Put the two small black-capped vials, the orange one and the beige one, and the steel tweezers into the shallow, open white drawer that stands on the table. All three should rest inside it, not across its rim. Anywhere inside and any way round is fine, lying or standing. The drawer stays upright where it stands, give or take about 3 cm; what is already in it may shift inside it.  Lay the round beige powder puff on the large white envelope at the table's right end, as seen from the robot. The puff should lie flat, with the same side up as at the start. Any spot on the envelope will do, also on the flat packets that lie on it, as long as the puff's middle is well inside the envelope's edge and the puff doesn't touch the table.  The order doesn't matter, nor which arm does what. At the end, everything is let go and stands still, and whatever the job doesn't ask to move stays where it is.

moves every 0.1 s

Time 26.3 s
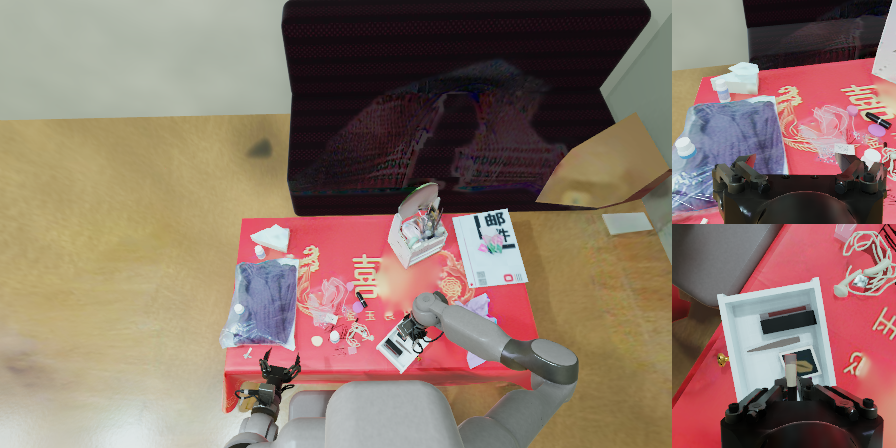C561 R561864330497600498441500581011e622743280 L451832313512556582599502484088e424758168

R511518488500497500490
R506518492
R505511496
R502509499
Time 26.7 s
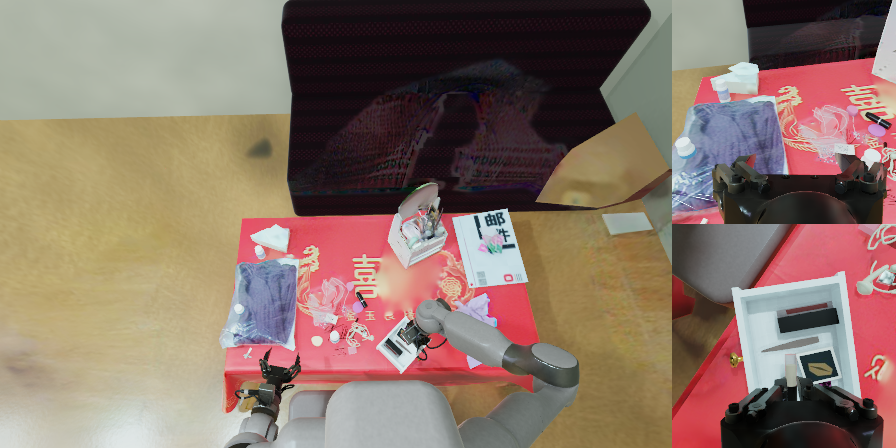C561 R563870327497600498440500580011e622744278 L451832313512556582599502484088e424758168

R500510500
R501511499
R501510499
R500509500
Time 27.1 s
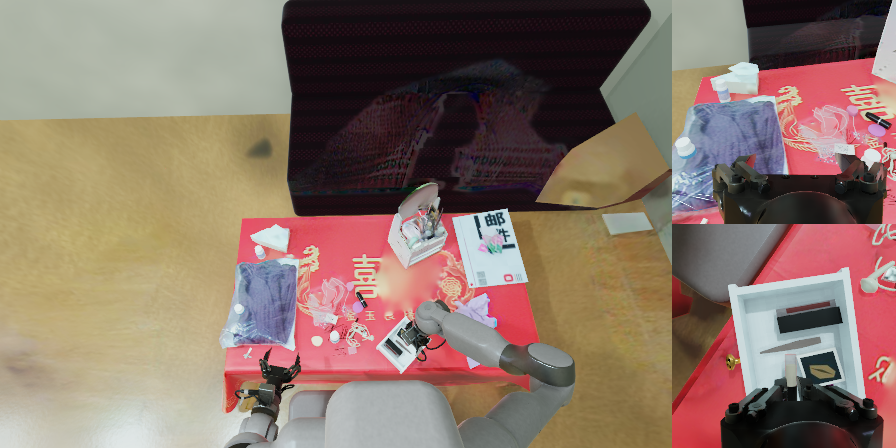C561 R563874327497600498440500580011e621746278 L451832313512556582599502484088e424758168

R500508499
R501508500
R501507500
R500505500
